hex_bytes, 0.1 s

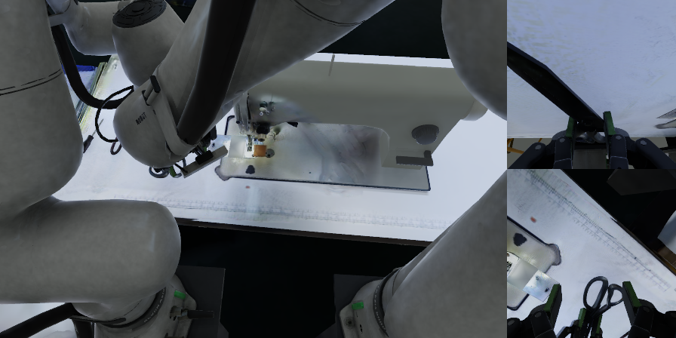R -151 602 376, -1 100 -1, -80 -1 -59, 73. L -234 706 500, 6 80 -60, 100 0 9, 35. Camera 723, -2 86 51, 100 3 0

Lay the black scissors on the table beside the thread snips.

8008008008008008003317F8800801800800800F15
